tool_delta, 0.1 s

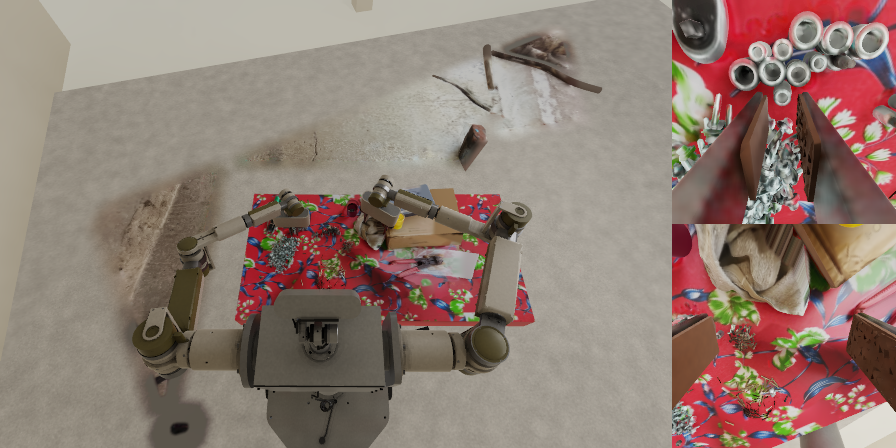R 167 1176 641, -1 100 1, 82 1 -57, 83. L -177 1312 679, 1 100 0, 100 -1 1, 17. Camera 1349, 1 88 48, 100 -1 0

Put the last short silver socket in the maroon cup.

R500500500500500500501 L500500507500500500495
